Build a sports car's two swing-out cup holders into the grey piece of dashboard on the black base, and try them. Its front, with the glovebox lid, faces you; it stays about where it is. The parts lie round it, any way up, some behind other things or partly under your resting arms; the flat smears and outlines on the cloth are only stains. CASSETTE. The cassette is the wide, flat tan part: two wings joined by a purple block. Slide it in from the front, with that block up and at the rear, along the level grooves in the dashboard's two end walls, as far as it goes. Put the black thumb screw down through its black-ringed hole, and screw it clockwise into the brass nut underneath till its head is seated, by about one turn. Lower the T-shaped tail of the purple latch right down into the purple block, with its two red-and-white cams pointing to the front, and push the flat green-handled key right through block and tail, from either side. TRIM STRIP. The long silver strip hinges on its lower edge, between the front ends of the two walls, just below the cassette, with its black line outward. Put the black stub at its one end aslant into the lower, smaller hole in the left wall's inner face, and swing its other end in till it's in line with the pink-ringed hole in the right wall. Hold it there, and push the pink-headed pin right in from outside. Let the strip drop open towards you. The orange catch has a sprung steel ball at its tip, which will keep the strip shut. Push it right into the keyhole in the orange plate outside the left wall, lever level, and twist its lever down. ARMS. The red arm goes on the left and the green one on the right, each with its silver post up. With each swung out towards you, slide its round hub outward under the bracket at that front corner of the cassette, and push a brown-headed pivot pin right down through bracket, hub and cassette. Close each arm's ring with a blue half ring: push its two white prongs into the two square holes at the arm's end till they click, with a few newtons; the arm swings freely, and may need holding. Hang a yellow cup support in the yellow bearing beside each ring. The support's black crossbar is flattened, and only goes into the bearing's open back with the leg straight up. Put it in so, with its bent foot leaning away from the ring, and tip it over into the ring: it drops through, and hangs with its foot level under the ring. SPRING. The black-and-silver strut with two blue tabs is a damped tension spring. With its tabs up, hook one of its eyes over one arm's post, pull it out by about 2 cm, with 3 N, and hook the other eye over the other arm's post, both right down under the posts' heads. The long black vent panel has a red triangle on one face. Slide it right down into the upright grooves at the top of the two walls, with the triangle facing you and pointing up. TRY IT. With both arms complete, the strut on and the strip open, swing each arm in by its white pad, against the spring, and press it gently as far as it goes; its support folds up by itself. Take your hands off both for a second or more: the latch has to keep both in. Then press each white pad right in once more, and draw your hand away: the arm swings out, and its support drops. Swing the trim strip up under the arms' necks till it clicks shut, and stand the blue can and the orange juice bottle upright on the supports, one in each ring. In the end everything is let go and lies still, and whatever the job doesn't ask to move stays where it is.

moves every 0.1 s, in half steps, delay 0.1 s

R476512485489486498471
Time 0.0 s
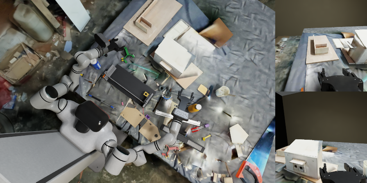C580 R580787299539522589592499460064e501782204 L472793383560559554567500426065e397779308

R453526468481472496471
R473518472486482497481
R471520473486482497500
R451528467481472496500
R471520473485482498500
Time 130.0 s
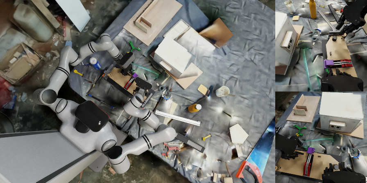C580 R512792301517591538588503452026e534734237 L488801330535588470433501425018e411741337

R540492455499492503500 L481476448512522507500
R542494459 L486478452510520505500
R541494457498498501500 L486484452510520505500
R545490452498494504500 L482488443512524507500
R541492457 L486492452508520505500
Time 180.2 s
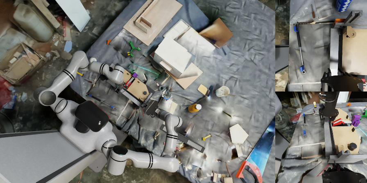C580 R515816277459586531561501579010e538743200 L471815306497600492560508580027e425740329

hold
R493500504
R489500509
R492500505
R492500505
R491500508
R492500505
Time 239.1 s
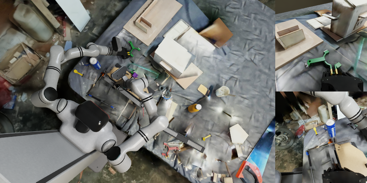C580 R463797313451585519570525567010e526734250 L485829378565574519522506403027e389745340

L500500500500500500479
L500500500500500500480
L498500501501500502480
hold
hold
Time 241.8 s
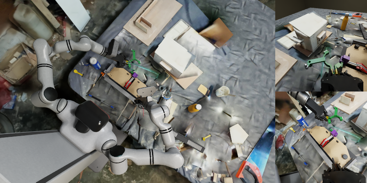C580 R505786287472590533595521522010e542722210 L483796348566574488479504402021e378728343

R542492473498514497491 L501464468499514498490
R544498472498514497491 L499476465499514498490
R554500466497518495491 L497478450498522501490
R564500459497522495491 L500472441497524499490
R540498474498514497491 L502480463499514498490
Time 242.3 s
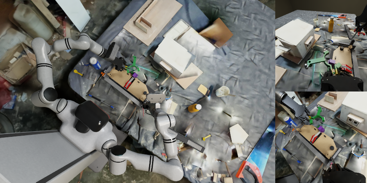C580 R518784278481592534598518506010e541718199 L483788336563574476462503407021e379726343

R515500490 L500496455499518498490
L498504437497526499490
L500504436496524500490e519526500
L500512441497524499490e521532499
L498526437499526498490
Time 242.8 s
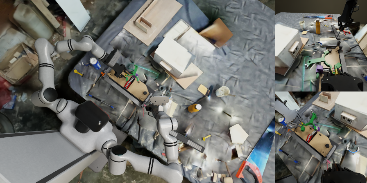C580 R521784276483592534599517502010e541717196 L482788323558573464445502417021e383728344

L497530436497526499490
L497528436497526499490
L499528432496528500490
L498528435496526500490
L498526435497526499490
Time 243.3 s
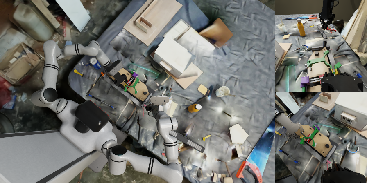C580 R521784276483592534599517502010e541717196 L481796307547572450427501432021e390735343

L496524438497524499490
L499520446497520499490
L500516460497516499490
L502518470499512498490
L503520479500508500490
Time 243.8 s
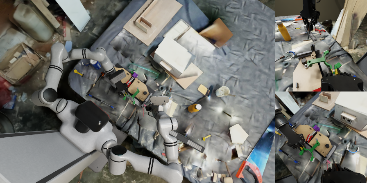C580 R521784276483592534599517502010e541717196 L481801294538571441416500446021e397740341

L502518485
L504514488499504498490e507520493
L502512489e507520493
L502512489498502501490
L502510489498504501490
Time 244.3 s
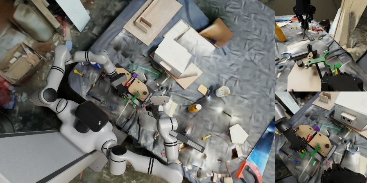C580 R521784276483592534599517502010e541717196 L481805291536571440414500449021e399744340

L502512489
L500506493
hold
hold
hold
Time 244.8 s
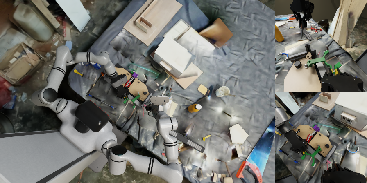C580 R521784276483592534599517502010e541717196 L481807290534571439413499451021e401745339

hold
L503508498499502498490
L507514496
L503510493
L505504492
L509502492
L507502493
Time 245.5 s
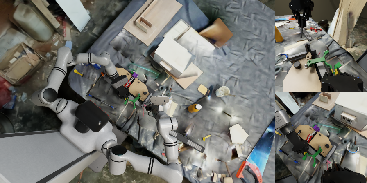C580 R521784276483592534599517502010e541717196 L483809289534571438412500452021e402746338

L508500495
L512500492
L509498492
L504498495
hold
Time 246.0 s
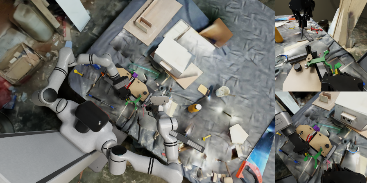C580 R521784276483592534599517502010e541717196 L484809287534571438412500452021e404746337

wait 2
L504500495
L507500493
L510498494
L510498494
L507500496
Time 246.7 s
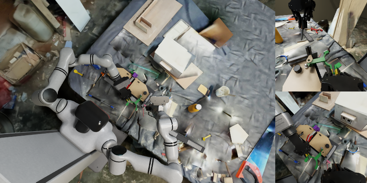C580 R521784276483592534599517502010e541717196 L486809286534571438412500452021e405746337

L503500498
hold
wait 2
R496500519486496497491
R490500540473492491491
R478492555471488488491
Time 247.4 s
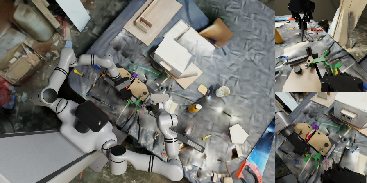C580 R522785277485595527599515501010e541716204 L486809286534571438412500452021e405746337

R472492549469488489491
R465496539469488489491
R459500533469488489491
R460510523467488490491
R465518515470488491491
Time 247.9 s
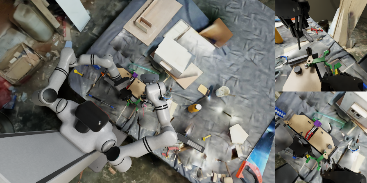C580 R515784287494600498600506505010e534712238 L486809286534571438412500452021e405746337

R473516510480492494491
R480516506486494497491
R487518501488496496491
R488516500490496495491
R488514500491496496491
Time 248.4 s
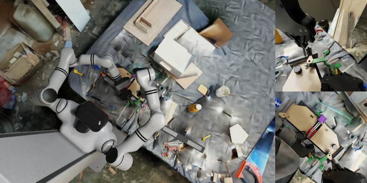C580 R510789289500598482599502510010e523713253 L486809286534571438412500452021e405746337

R490514499492496498491
R490514499492496498491
R492514498491498496491
R493510500493498497491
R496504500
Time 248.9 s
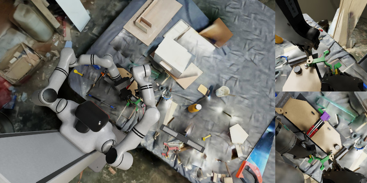C580 R508792289502597475599501512010e517715259 L486809286534571438412500452021e405746337

hold
hold
hold
R501510497
R501516497
R500516500
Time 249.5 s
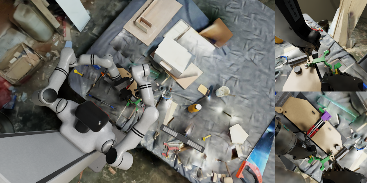C580 R508793289503597474599500512010e516716259 L486809286534571438412500452021e405746337

R500514500
R500516500
R499512498
R499512498
R500514500
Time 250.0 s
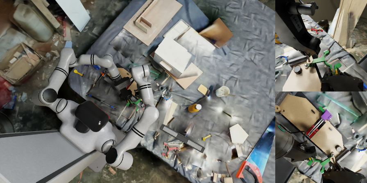C580 R508796289503597474599500512010e517717259 L486809286534571438412500452021e405746337

R500510500
R499504498
hold
hold
hold
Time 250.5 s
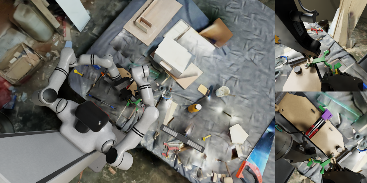C580 R508797289503597474599500513010e517718259 L486809286534571438412500452021e405746337

R502512499
R500520500
R500516500
R500514500
R500516500
R499516498
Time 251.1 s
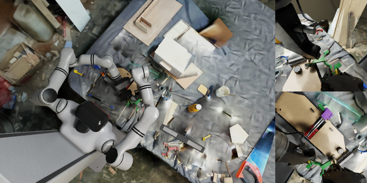C580 R508801289503597474599500512010e517720259 L486809286534571438412500452021e405746337

R499516498
R502516499
R502516499
R499512498
R499508498
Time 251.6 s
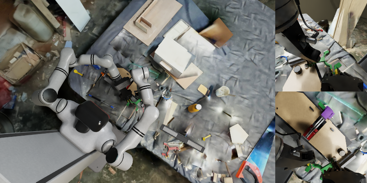C580 R508804289503597474599500512010e517722259 L486809286534571438412500452021e405746337

R502504499
R502504499
R499504498
R499504498
R502504499
R502504499
R499504498
R499504498
R502504499
R502504499
R499504498
R499504498
R502504499498500501514 L500500500500500500514
R502504499498500501510 L500500500500500500510
R499504498499500498507 L500500500500500500507
hold
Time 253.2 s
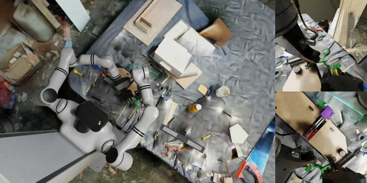C580 R508805289503596474599501512019e517722260 L486809286534571438412500452030e405746337

hold
hold
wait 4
R500474507 L495488510
R500450514 L489478519
R513440501503498501500 L486472526
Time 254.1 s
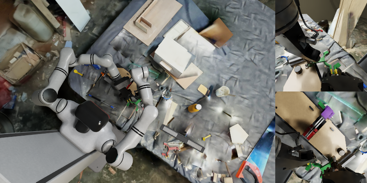C580 R508802290504596473599500513019e517721259 L486808287534571438412500452030e405746337

R528442484506498501500 L484472527
R545452466506498501500 L490484518
R551464458506496501500 L497496507
R554470454506496501500
R532480472
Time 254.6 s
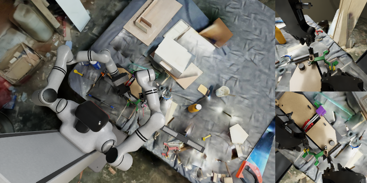C580 R517790284505597478598499517019e524714252 L484803291534571438412500452030e403743339

R530490464504500500500
R533496451506496501500
R541494445
R531506445503498501515
R525518439504498500515
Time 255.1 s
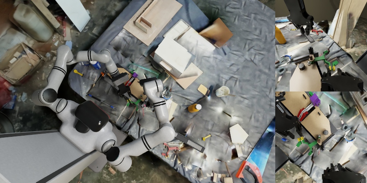C580 R525788273505598481598498520022e534712238 L484803291534571438412500452030e403743339

R525522434504500500509
R523524436503500501500
R522526434503500501500
R522528434503498501500
R516516459
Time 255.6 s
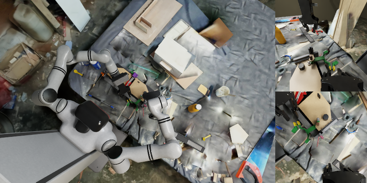C580 R530795257506599484597498523033e540713220 L484803291534571438412500452030e403743339

R516516459502500499500
R517524449
R522528431503500501500
R516516459
R516516454
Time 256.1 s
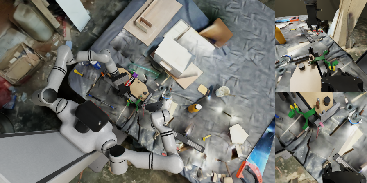C580 R534801244505599487597498525033e541713204 L484803291534571438412500452030e403743339

R516524447503498498500
R522528431502498499500
R515516457
R517516456502502499500
R519522448504498500500
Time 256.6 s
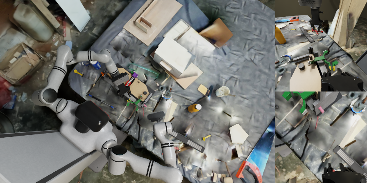C580 R537806233506599489596497526033e539712191 L484803291534571438412500452030e403743339

R523526428
R516516454
R516514454502500499500
R519520445504496500500
R524524426502498499500
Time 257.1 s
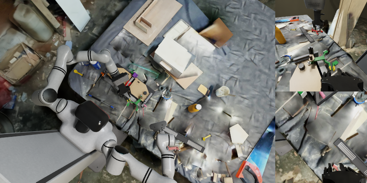C580 R542812220506600492596497529033e533709179 L484803291534571438412500452030e403743339

R515514453
R518512453
R525516446503498498500
R525518432
R516512451502502499500
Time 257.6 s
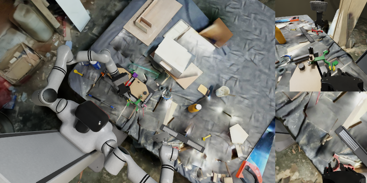C580 R546817207507600494595495532033e526704171 L484803291534571438412500452030e403743339

R512510464
R513510465503500501500e484502482
R513508465e484504482
R508510471
R506508480
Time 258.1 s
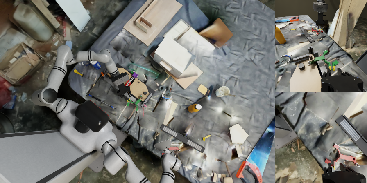C580 R550819197507600496594495533033e522703166 L484803291534571438412500452030e403743339

R505506485502500499500
R505504485
R505504485
R507502486
R506504487
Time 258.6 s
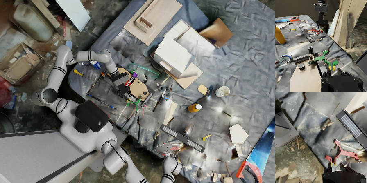C580 R551821193507600496594494533033e521703165 L484803291534571438412500452030e403743339

R504502491
hold
hold
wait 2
R503516498502500499500
R503528498
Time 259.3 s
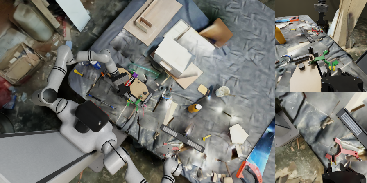C580 R552822192508600497594494533033e520704164 L484803291534571438412500452030e403743339

R498524497
R501520502
R503520501
R500518500
R500514500
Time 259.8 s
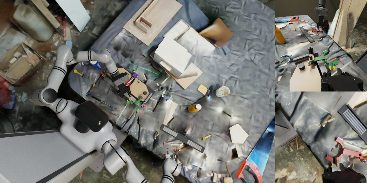C580 R552827191508600497594494533033e521709163 L484803291534571438412500452030e403743339

R503514501
R503516501
R500514500
R500508500500500500467
R501504502500498500467
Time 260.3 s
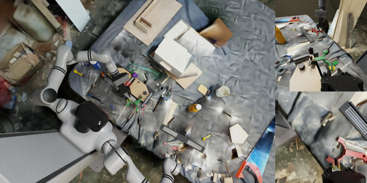C580 R552831191508600497594494533027e522712163 L484803291534571438412500452030e403743339

R500504500500498500480
R500502500500500500480
R500502500500500500480
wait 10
R499480498 L495492508487492506491
R499458498 L489484516476482511491
R502468499 L489480519471478514494
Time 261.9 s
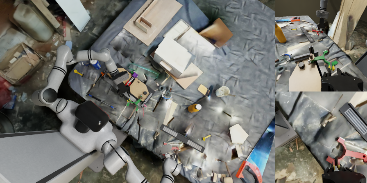C580 R552828192508600498594494533021e521711163 L483802292535568435414495449025e402743339

R501490497 L487480520472478516500
L490480521472478516500
L490478521471478514500
L490478521471478514500
L489480519471478514500
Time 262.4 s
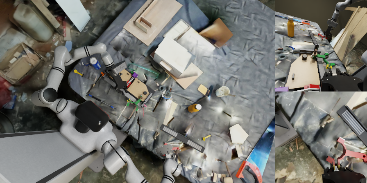C580 R552826192508600498594493533021e521708164 L480797297540555427428469438022e398746339

R489486524500496500490 L492482517476482511500
R482472550503494501490 L493486514482484509500
R483466563504490500490 L494486513482486509500
R491476541502492499490 L495490510487490506500
R489476543502492499490 L496490509487490506500
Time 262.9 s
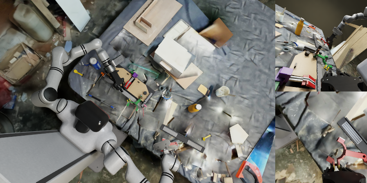C580 R548821200507600500593493536021e522705166 L478794301546545423442450436022e394748339

R484470553502492499490 L495488510485488507500
R483466563504488500490 L494488516484486508500
R489476543502492499490 L495490510487490506500
R488476544502494499490 L495490510487490506500
R485470555503490501490 L494486513484488508500
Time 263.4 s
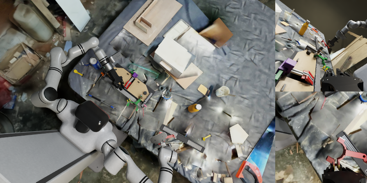C580 R544814212507600502591493542021e524703169 L476791303551538423451439438022e391749338

R483464566504490500490 L494488516482486509500
R489476545503494498490 L496490509489490505500e488514493
R486476545504492500490 L495490510489490505500e486514493
R482470554503492501490 L494490509484488508500
R479466568504490500490e524518527 L493490512482486509500
